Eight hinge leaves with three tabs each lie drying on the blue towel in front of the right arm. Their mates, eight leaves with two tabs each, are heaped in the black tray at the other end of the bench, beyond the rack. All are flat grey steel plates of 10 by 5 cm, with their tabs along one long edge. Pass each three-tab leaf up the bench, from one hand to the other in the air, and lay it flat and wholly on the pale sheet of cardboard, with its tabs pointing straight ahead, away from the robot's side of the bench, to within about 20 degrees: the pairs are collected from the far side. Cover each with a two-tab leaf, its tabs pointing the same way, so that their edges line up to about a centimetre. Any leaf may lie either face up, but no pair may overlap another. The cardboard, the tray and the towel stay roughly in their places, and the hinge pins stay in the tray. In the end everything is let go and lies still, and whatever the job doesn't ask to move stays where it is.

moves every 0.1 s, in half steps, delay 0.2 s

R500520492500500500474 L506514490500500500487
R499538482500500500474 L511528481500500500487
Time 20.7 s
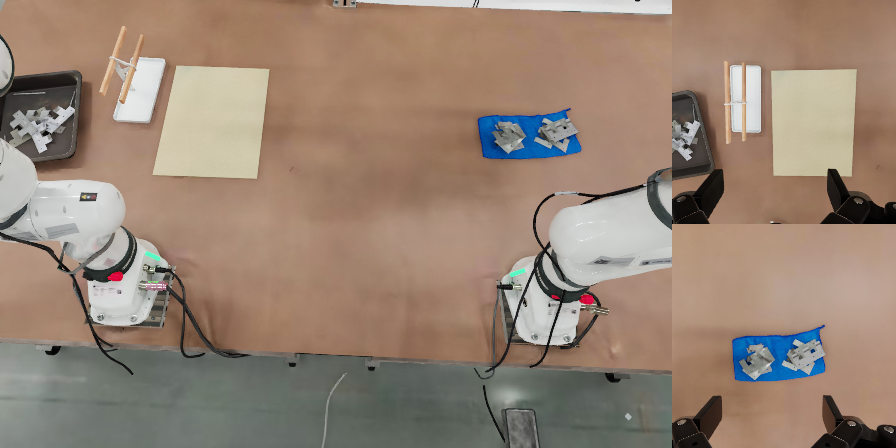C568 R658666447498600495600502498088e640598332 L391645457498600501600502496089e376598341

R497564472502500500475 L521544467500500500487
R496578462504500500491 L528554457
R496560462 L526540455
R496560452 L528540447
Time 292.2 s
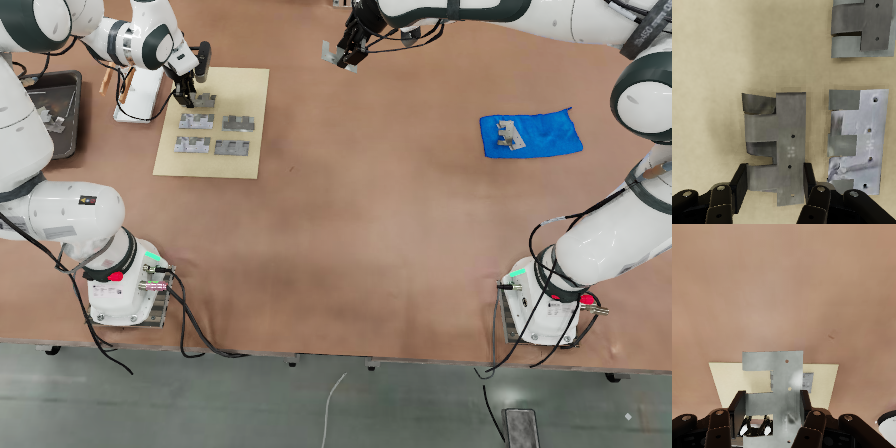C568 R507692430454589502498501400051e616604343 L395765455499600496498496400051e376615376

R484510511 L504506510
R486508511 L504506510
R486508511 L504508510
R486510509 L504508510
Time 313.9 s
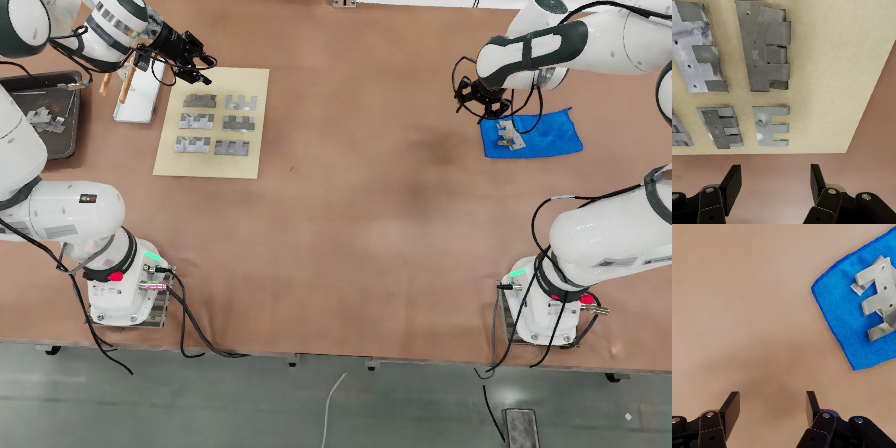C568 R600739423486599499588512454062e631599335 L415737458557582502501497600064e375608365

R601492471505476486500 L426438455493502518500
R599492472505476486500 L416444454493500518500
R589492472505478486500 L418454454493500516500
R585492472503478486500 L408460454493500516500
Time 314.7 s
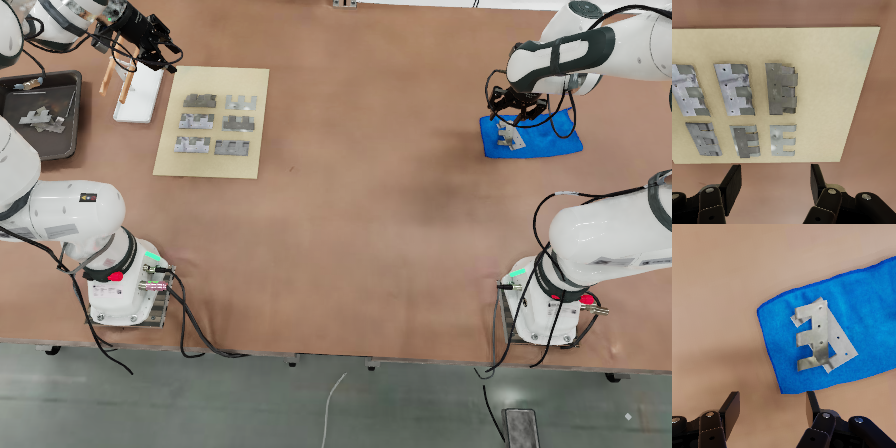C568 R624740420494600498597506476062e635598330 L393724454546589501502497600064e372602352

R561490475504484490500 L408480454493500516500
R557490475504486490500 L404484452493500516500
R553490476504486490500 L400486452493500518500
R547490478504488490500 L406488454495500516500
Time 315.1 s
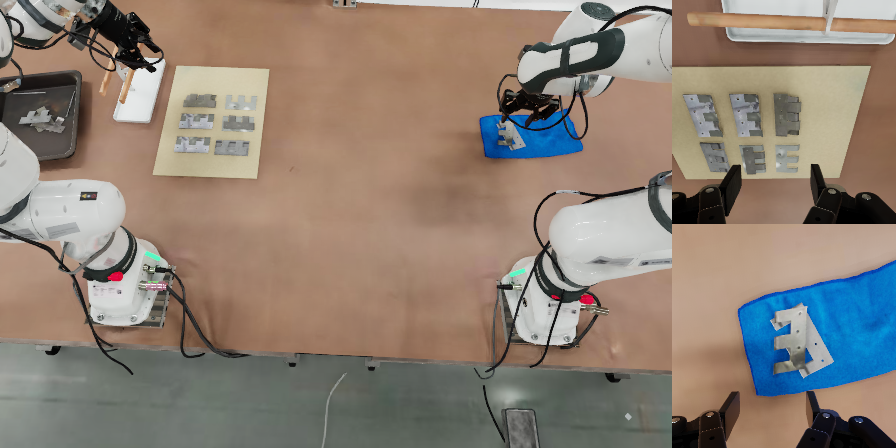C568 R631741419496600498598504482062e635597329 L382722452542591501502498600064e370601350

R535490480504492492500 L404488454495502516500
R525490481504494492500 L400488452495502518500
R517490483504496494500 L408490454495504516500
R515490483504496494500 L404488454495504516500
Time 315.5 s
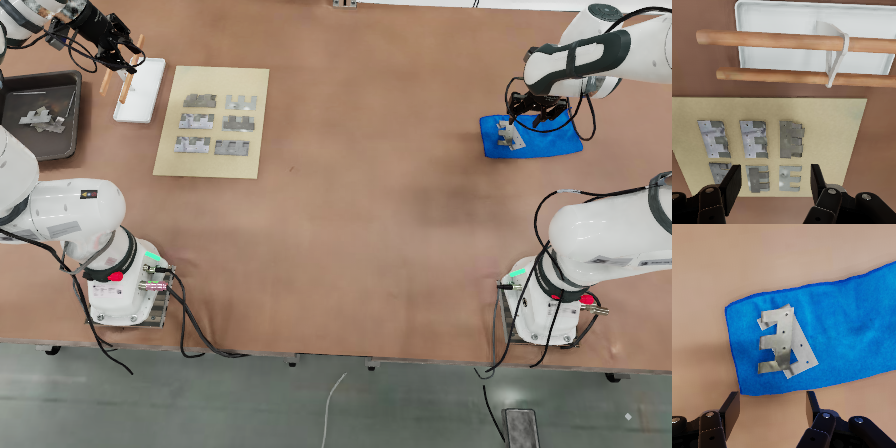C568 R635741419497600498599503486062e636597329 L369722450536593502501498600064e369600348

R515488483504496494500 L402490452495504516500
R515488483504496494500 L408488454495502516500
R515488483504496494500 L404488454495502516500
R515490483504498494500 L402488456495502518500
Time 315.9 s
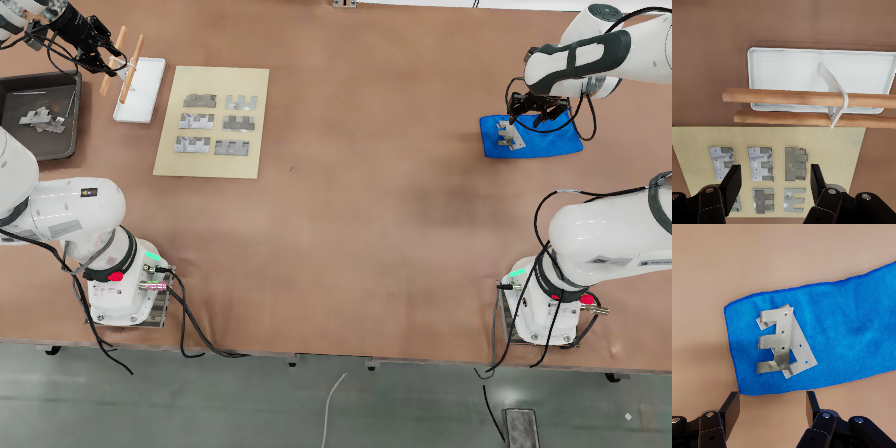C568 R635741419497600498599503486062e636597329 L355722448531595502501498600064e367600347

R515490483504498494500 L408488458495504516500
R515490483504498494500 L404488460495504516500
R515490483504498494500 L400490462495502518500
R515490483504498494500 L404490466495502518500
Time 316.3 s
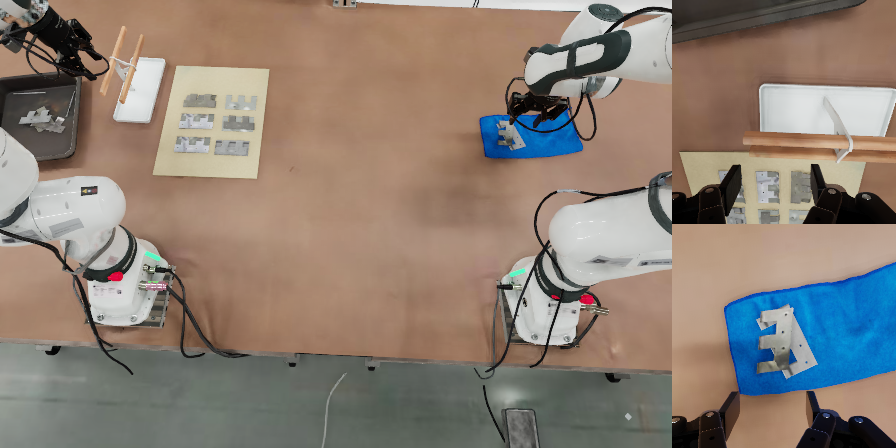C568 R635741419497600498599503486062e636597329 L343723444526597501501498600064e365600346

R515490483504498494500 L401494470497502518500
R513490485504498494500 L397498473497502518500
R508492490 L403502474497502518500
R502494496 L399510474495502518500
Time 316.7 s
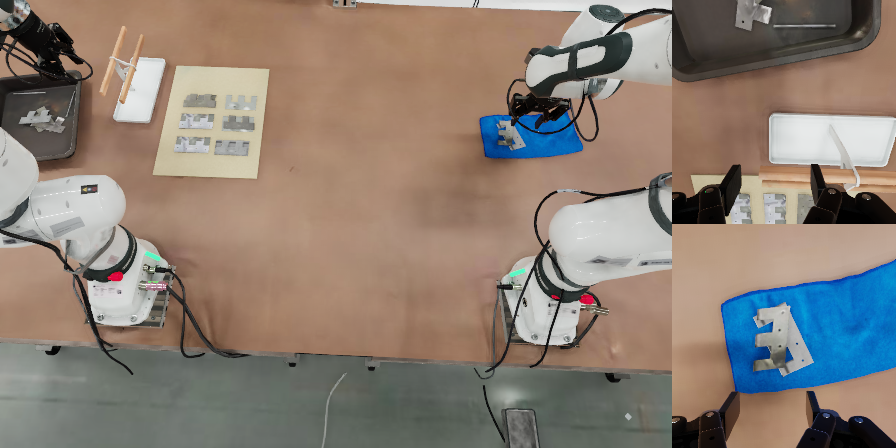C568 R637740417499600499599501488062e636597327 L330723441520598502501498600064e364600346

L395520477495502518500
R498500504 L401524480493502518500
R496502504 L399536480493502518500
R496502504 L397542483493504518500
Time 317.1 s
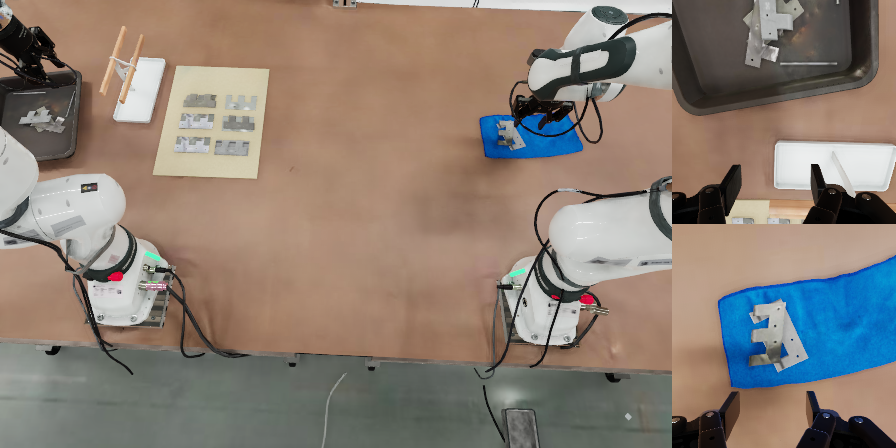C568 R637739416500600499599500489062e636597325 L319725438515599503501497600064e362601347

R496502504 L411536486493504516500
R496502504 L417542486493502516500
R496502504 L423542487493502516500
R496502504 L433538487493502516500
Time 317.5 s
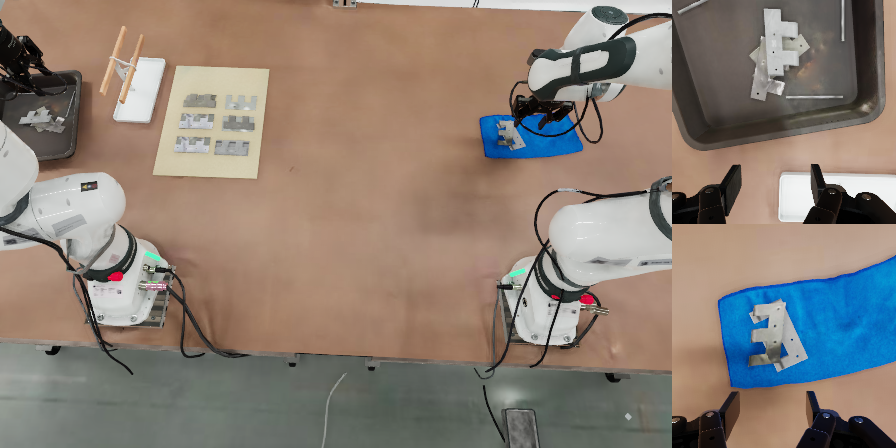C568 R637739416500600499599500489062e636597325 L310730437511599503501497600064e360602350

R496504504 L437536487493504514500
R496504502 L443532489493504512500
R498504502 L447526488493504512500
L452522490492502510500
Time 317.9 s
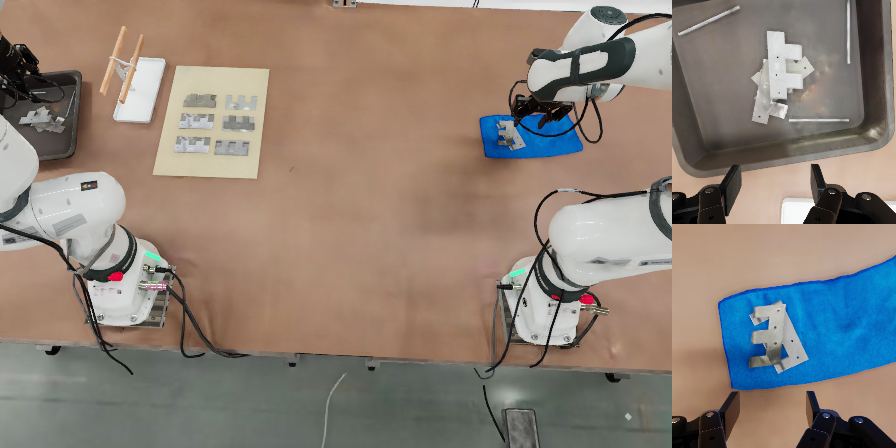C568 R637739416500600500599500488062e636597325 L304736436507600503501497600064e358604354

L456518490494502510500
L458516492494502510500
L460514490494502510500
L462514490494504510500
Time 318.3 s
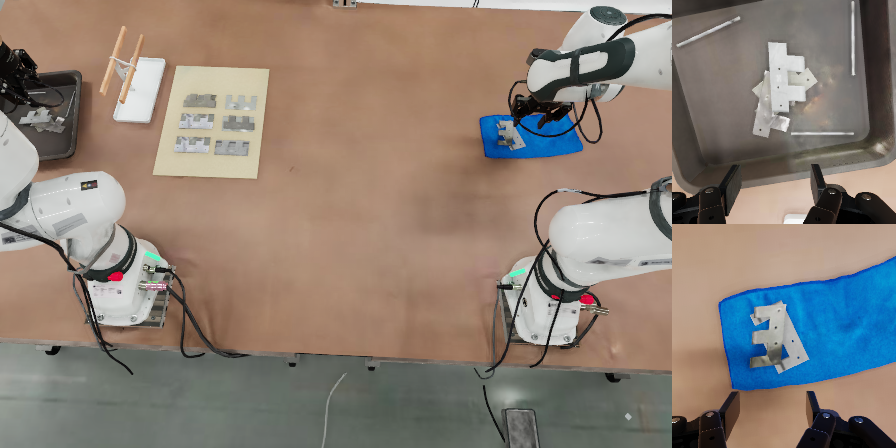C568 R636739416500600500599500488062e636597325 L300739436504600503501497600064e357605356

L462514490494504508500
L465510490492504508500
L469506489492502508500
L474502491494502508500
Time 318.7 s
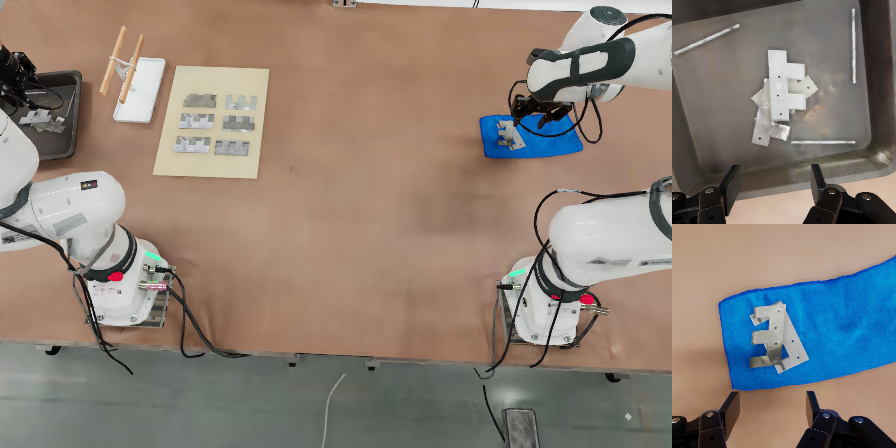C568 R636739416500600500599500488062e636597325 L299741436503600503501497600064e356606357

L474500493494502506500
L476498493494502506500
L476500491494502506500
L476500491494502506500
